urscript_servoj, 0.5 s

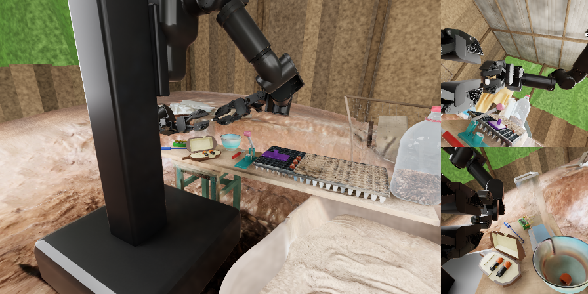R joints -17 -37 28 -76 -136 77 -31, 289 -56 203, -14 88 -46, -26 -48 -84, 16. L joints -29 34 -85 -58 -59 -43 70, 272 5 202, 27 -91 32, -34 -39 -85, 29. Camera -701 -649 447, 82 48 -32, 51 -86 0
servoj([-0.3051, -0.6371, 0.4916, -1.3240, -2.3738, 1.3358, -0.5347]) # right
rq_move(205) # right
servoj([-0.5091, 0.5903, -1.4772, -1.0183, -1.0242, -0.7532, 1.2197]) # left
rq_move(165) # left

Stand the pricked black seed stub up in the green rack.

servoj([-0.4459, -0.6156, 0.6415, -1.1443, -2.4103, 1.4020, -0.4173]) # right
rq_move(255) # right
rq_move(162) # left
